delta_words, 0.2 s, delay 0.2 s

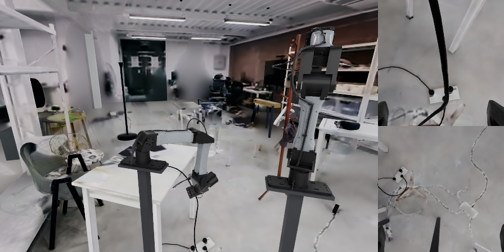R 512 102 866, 14 89 44, 95 0 -30, 98. L 39 749 1102, -22 62 75, 90 -18 41, 85. Camera 1425, 0 28 96, 100 0 0

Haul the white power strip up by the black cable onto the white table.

R right 0 L left 5 down 13 away 10 tipaway 1 close 1
